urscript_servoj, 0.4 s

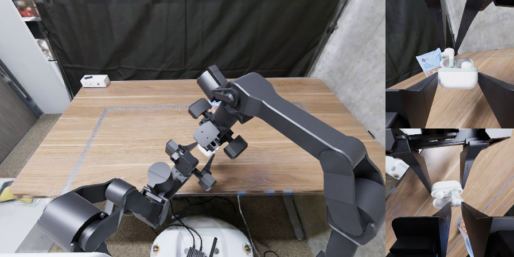R joints 35 109 109 -68 1 -98, 363 -2 193, 32 21 -93, 67 64 37, 14. L joints -28 103 23 82 14 15, 349 17 144, 74 -67 5, -63 -72 -28, 56. Camera -15 51 631, 69 0 -73, -1 -100 -1
servoj([0.6048, 1.8944, 1.9077, -1.1950, 0.0113, -1.7161]) # right
rq_move(214) # right
servoj([-0.4885, 1.7927, 0.4084, 1.4345, 0.2409, 0.2678]) # left
rq_move(88) # left

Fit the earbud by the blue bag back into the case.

servoj([0.6191, 1.8877, 1.8372, -1.1294, 0.0121, -1.7026]) # right
rq_move(228) # right
rq_move(206) # left
